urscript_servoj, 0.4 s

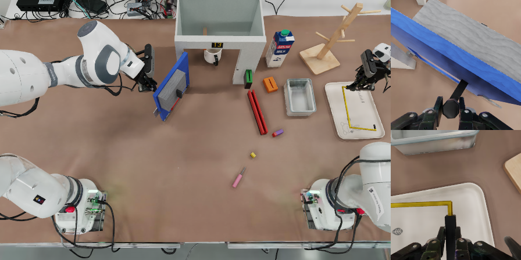R joints -94 49 71 -122 -44 123 -82, 491 -717 87, -4 23 -97, 100 -7 -6, 16. L joints -31 -5 -2 -139 -32 144 78, 419 205 210, 2 -38 -92, -100 -6 1, 23. Camera -89 21 1043, 35 1 -94, 0 -100 -1
servoj([-1.6469, 0.8598, 1.2350, -2.1316, -0.7693, 2.1537, -1.4229]) # right
rq_move(208) # right
servoj([-0.5342, -0.0831, -0.0419, -2.4285, -0.5596, 2.5195, 1.3679]) # left
rq_move(186) # left

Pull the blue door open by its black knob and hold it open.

servoj([-1.5744, 0.9673, 1.1598, -2.0415, -0.8568, 2.1859, -1.5551]) # right
rq_move(254) # right
servoj([-0.5120, -0.0722, -0.0208, -2.4046, -0.5327, 2.4975, 1.3796]) # left
rq_move(255) # left
